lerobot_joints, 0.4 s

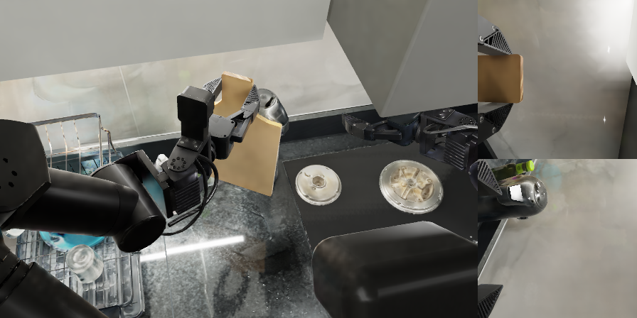R joints -19 -37 1 -124 -44 57 13, 570 -172 354, 77 54 -35, 57 -82 0, 102. L joints -147 38 -170 -136 100 -49 34, 535 90 474, 88 -47 -12, -47 -88 -1, 60. Camera -40 163 1068, 57 -8 -82, -13 -99 0
{"right_j1.pos": -18.9, "right_j2.pos": -37.3, "right_j3.pos": 1.0, "right_j4.pos": -124.4, "right_j5.pos": -43.6, "right_j6.pos": 56.9, "right_j7.pos": 13.3, "right_grip.pos": 99, "left_j1.pos": -147.3, "left_j2.pos": 38.3, "left_j3.pos": -170.4, "left_j4.pos": -136.0, "left_j5.pos": 100.3, "left_j6.pos": -49.0, "left_j7.pos": 34.3, "left_grip.pos": 58}

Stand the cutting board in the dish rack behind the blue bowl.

{"right_j1.pos": -18.9, "right_j2.pos": -37.3, "right_j3.pos": 1.0, "right_j4.pos": -124.4, "right_j5.pos": -43.6, "right_j6.pos": 56.9, "right_j7.pos": 13.3, "right_grip.pos": 100, "left_j1.pos": -153.4, "left_j2.pos": 54.1, "left_j3.pos": -171.7, "left_j4.pos": -124.8, "left_j5.pos": 103.8, "left_j6.pos": -34.6, "left_j7.pos": 14.7, "left_grip.pos": 19}
